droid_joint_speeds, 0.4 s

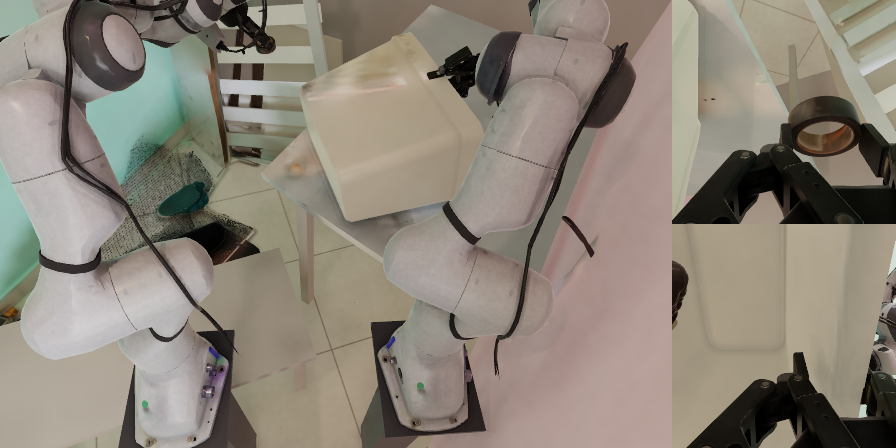R joints -29 40 -4 -83 58 66 -48, 572 -333 267, -10 97 -22, -6 22 97, 35. L joints 24 36 -39 -90 -7 144 54, 773 82 253, 33 -47 -82, 81 58 0, 53. Camera -300 -9 916, 58 -7 -81, -7 -100 4

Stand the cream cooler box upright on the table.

[0.18, -0.48, -0.01, -0.41, -0.11, 0.33, 0.03, 1.00, 0.00, 0.00, 0.00, 0.00, 0.00, 0.00, 0.00, 0.86]
